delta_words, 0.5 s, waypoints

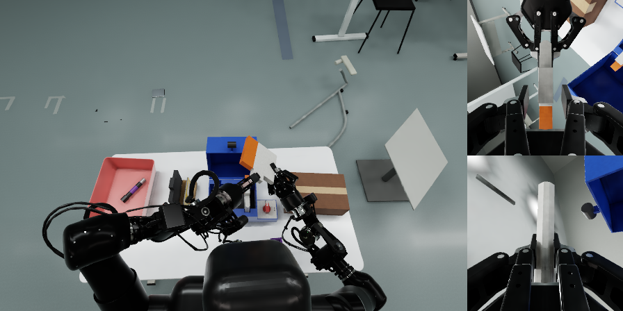R 128 850 427, -51 -26 82, -59 80 -10, 19. L 53 782 350, 57 52 64, -59 80 -13, 42. Camera 1157, -1 87 49, 100 1 0

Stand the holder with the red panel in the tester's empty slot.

R right 0 close 19 L right 20 down 16 away 22 tipaway 1 open 1
